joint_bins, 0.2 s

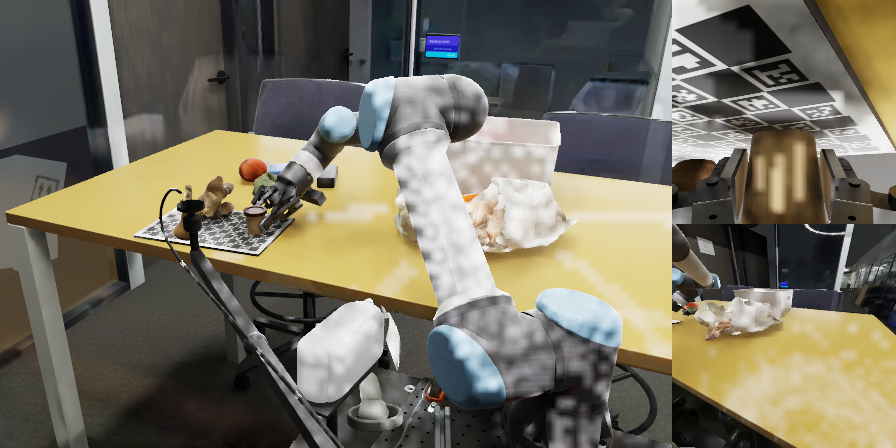R joints -158 -41 58 -71 -41 46, 514 547 34, -64 55 -53, -65 -76 1, 39. Camera -762 300 568, 92 5 -39, 6 -100 0

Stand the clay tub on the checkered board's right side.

128 128 128 128 128 128 236
